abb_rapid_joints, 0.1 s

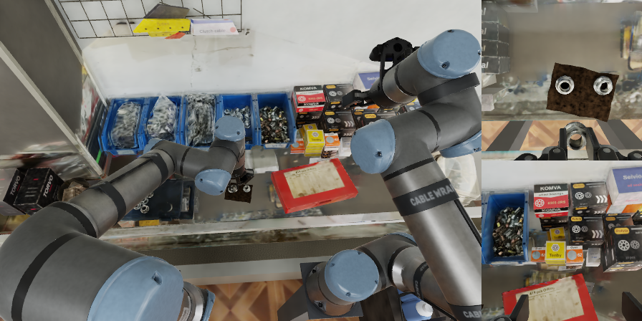R joints -73 -53 -113 -77 81 17, 371 -343 410, 47 -1 -88, -3 -100 0, 87. L joints -111 -86 -128 -56 90 -22, 322 9 102, 1 0 -100, 0 -100 0, 22. Camera -133 5 964, 54 -3 -84, -6 -100 -1
T_ROB_R: MoveAbsJ [-72.7,-53.1,-112.6,-77.3,81.2,16.8], vmax, fine, tool0;
T_ROB_R: g_MoveTo 87.3;
T_ROB_L: MoveAbsJ [-111.0,-86.0,-128.0,-55.9,90.1,-21.5], vmax, fine, tool0;
T_ROB_L: g_MoveTo 21.6;

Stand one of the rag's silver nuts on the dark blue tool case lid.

T_ROB_L: MoveAbsJ [-107.9,-84.8,-129.2,-55.9,90.0,-18.4], vmax, fine, tool0;
T_ROB_L: g_MoveTo 0.2;
